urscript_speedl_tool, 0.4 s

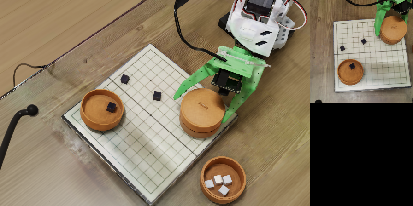R 85 512 249, -30 63 -72, 92 0 -38, 60. Camera 567, 0 89 45, 100 0 0

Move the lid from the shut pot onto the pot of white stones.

speedl(in_tool([-0.007, 0.000, -0.002, 0.00, -0.04, 0.00]), a=5)
rq_move(131)
